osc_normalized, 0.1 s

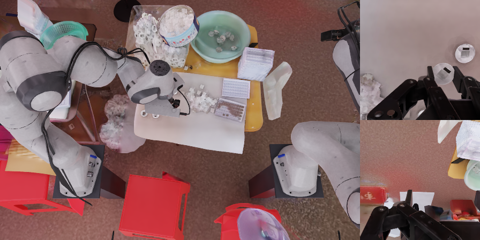R 352 -524 396, 48 2 -88, -3 100 1, 87. L 230 97 59, -2 1 -100, 17 99 1, 32. Camera -265 11 1217, 36 2 -93, 0 -100 -2

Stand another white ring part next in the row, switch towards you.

[0.000, 0.000, 0.000, 0.000, 0.000, 0.000, -0.99, -0.014, -0.006, -0.001, 0.007, 0.001, 0.115, 1.00]
